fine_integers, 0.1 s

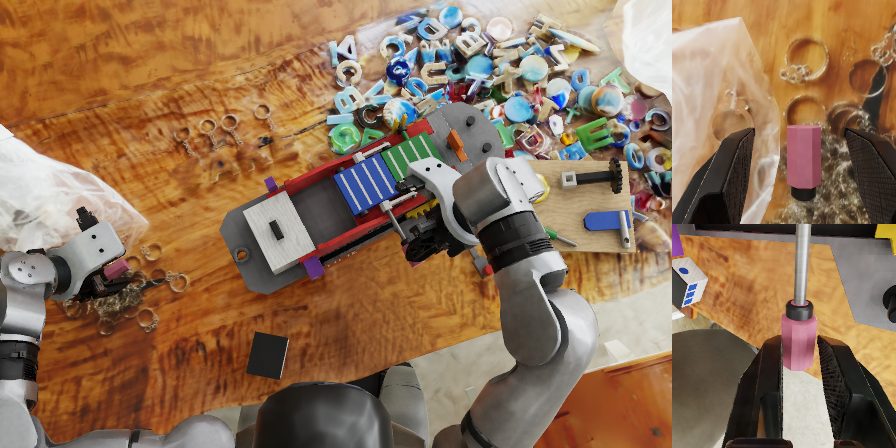R 255 -100 108, -26 43 -86, 43 -75 -50, 18. L 239 307 18, 27 -36 -89, -83 -56 -2, 49. Camera 117 -2 846, 23 1 -97, 4 -100 0
25455,-9958,10778,-25382,-6828,1897,1767,23930,30728,1811,25377,-13502,6268,4880

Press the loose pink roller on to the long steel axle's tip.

25452,-9945,10783,-25369,-6823,1899,0,23614,30916,1510,25445,-13345,6108,4838
